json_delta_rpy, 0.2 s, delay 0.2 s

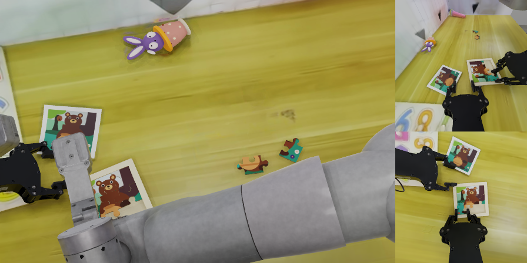R 369 152 22, 41 8 -91, 18 -98 0, 27. L 475 203 20, 17 -81 -57, -98 -20 -1, 46. Camera 120 54 886, 40 -8 -91, -19 -98 0

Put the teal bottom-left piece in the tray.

{"right": {"grip": 0.34}, "left": {"grip": 0.64}}
